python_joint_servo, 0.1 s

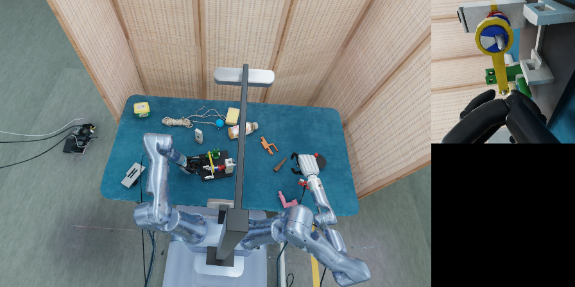R joints -25 -93 69 -104 -159 16 36, 355 -320 196, 21 70 -68, 92 9 37, 39, tips -33 97 115, -52 126 136, -52 87 95, -55 85 65, -70 83 53. L joints -84 -88 39 -65 -60 -36 -40, 397 121 65, 63 -78 -8, 3 13 -99, 21, tips 20 101 113, 44 114 136, 38 76 82, 48 74 63, 62 70 51. Camera -155 32 1297, 47 2 -88, 8 -100 2
right.servo_j([-0.443, -1.617, 1.213, -1.821, -2.783, 0.273, 0.631])
right.gripper.move(0.039)
right.move_thumb(-0.033, 0.097, 0.115)
right.move_index(-0.052, 0.126, 0.136)
right.move_middle(-0.052, 0.087, 0.095)
right.move_ring(-0.055, 0.085, 0.065)
right.move_little(-0.070, 0.083, 0.053)
left.servo_j([-1.472, -1.536, 0.677, -1.127, -1.041, -0.627, -0.695])
left.gripper.move(0.021)
left.move_thumb(0.020, 0.101, 0.113)
left.move_index(0.044, 0.114, 0.136)
left.move_middle(0.038, 0.076, 0.082)
left.move_ring(0.048, 0.074, 0.063)
left.move_little(0.062, 0.070, 0.051)

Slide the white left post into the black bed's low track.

right.gripper.move(0.044)
right.move_index(-0.052, 0.126, 0.135)
left.servo_j([-1.449, -1.522, 0.675, -1.134, -1.033, -0.629, -0.678])
left.gripper.move(0.026)
left.move_thumb(0.020, 0.101, 0.112)
left.move_index(0.044, 0.113, 0.136)
